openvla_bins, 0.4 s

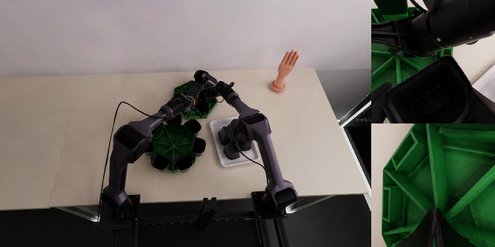R 50 -146 1210, -58 7 81, 78 36 52, 0. L 56 -100 1066, 33 -9 94, 87 41 -27, 77. Camera 1010, -1 -50 -86

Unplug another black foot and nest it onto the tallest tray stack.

128 123 123 130 127 129 0 127 125 121 127 129 125 161
